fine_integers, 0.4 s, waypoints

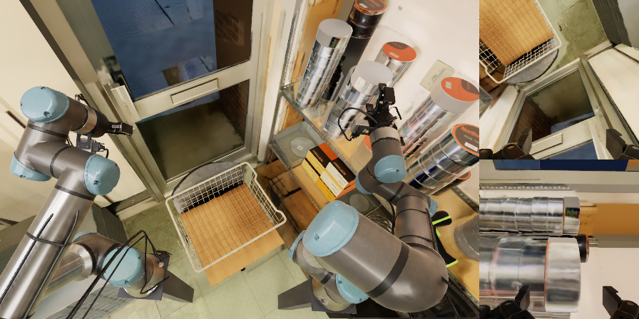R 548 -425 379, 100 -10 0, 0 0 100, 87. L 369 427 314, 47 1 -88, -3 100 0, 88. Camera -119 11 966, 54 1 -84, 6 -100 2
54819,-42521,37899,12468,11366,11372,8676,36904,42727,31402,-345,26549,105,8759

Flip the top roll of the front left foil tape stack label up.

58983,-42567,37865,12481,11374,11368,7521,36905,42727,31403,-345,26549,105,8760
